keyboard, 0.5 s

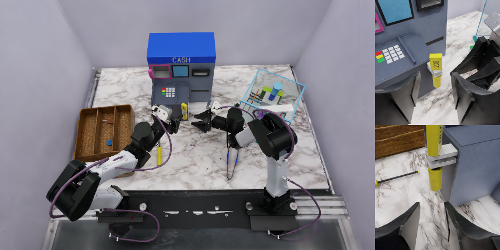R 21 880 526, -93 2 36, 36 -3 93, 33. L -61 767 489, 55 -3 83, 83 1 -55, 43. Camera 979, -1 87 49, 100 1 0

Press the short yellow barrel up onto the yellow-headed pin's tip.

esc
